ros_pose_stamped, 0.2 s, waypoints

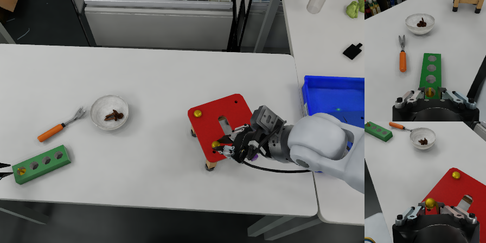R 468 -54 180, 25 52 -82, 90 -43 1, 22. L 393 531 75, 41 -58 -71, -82 -57 0, 25. Camera 167 14 896, 45 3 -89, 7 -100 0
right_pose: {position: {x: 0.4678, y: -0.0542, z: 0.1802}, orientation: {x: -0.804, y: -0.512, z: -0.258, w: 0.159}}
right_gripper: {position: 0.0216}
left_pose: {position: {x: 0.3929, y: 0.5311, z: 0.0750}, orientation: {x: 0.819, y: -0.427, z: 0.340, w: 0.178}}
left_gripper: {position: 0.0253}

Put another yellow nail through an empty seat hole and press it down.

right_pose: {position: {x: 0.4672, y: -0.0531, z: 0.1809}, orientation: {x: -0.804, y: -0.511, z: -0.259, w: 0.161}}
right_gripper: {position: 0.0000}
left_pose: {position: {x: 0.3930, y: 0.5323, z: 0.0729}, orientation: {x: 0.820, y: -0.426, z: 0.339, w: 0.176}}
left_gripper: {position: 0.0265}
